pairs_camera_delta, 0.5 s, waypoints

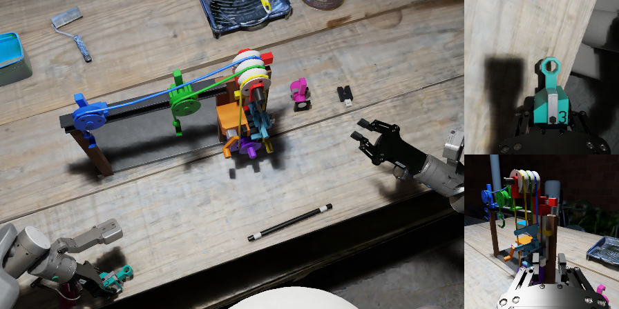R 261 -47 866, -86 -52 4, 50 -80 33, 25. L -291 299 994, 37 46 80, 60 55 -59, 37. Camera 1067, 0 -39 -92

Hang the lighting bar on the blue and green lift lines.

R: position x=-18 y=+50 z=+48 rotation rx=-0.7 ry=+5.5 rz=-16.8 grip=+1 | L: position x=+17 y=-34 z=-26 rotation rx=+8.7 ry=+6.0 rz=-4.5 grip=-37
